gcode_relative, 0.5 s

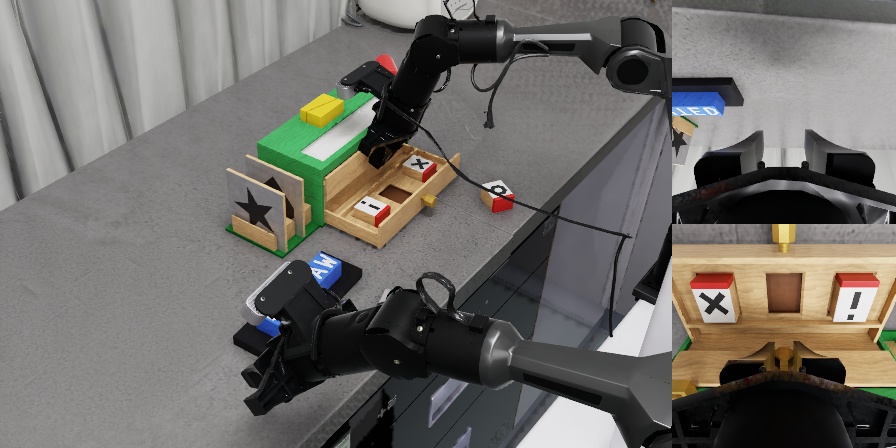R 430 -118 75, 33 1 -94, -5 100 0, 17. L 256 325 117, 74 6 -67, -8 100 0, 40. Camera -188 752 806, 49 -60 -63, -78 -63 0

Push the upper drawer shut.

T1 G91 G1 X-0.4 Y0.7 Z-1.3 A0.2 B0.1 C0.0 S35.7
T2 G91 G1 X0.0 Y0.0 Z0.0 A0.0 B0.0 C0.0 S40.5
